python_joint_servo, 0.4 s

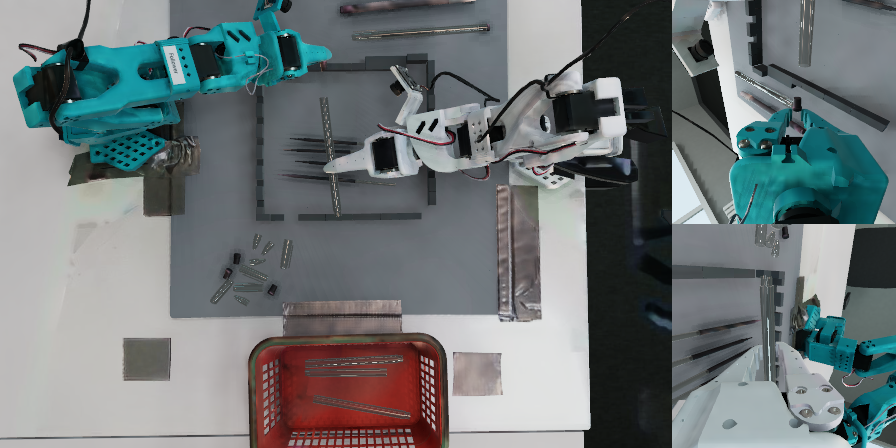R joints -7 -16 80 -39 3, -44 2 63, -17 90 -41, -8 40 91, 8. L joints -13 -38 70 9 -6, 77 15 65, 25 -70 -67, -10 67 -73, 7. Camera -117 -19 865, 1 2 -100, 5 -100 -2
right.servo_j([-0.130, -0.287, 1.401, -0.689, 0.054])
right.gripper.move(0.008)
left.servo_j([-0.229, -0.658, 1.214, 0.154, -0.104])
left.gripper.move(0.007)

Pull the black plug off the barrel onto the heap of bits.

right.gripper.move(0.000)
left.servo_j([-0.239, -0.670, 1.227, 0.159, -0.110])
left.gripper.move(0.000)
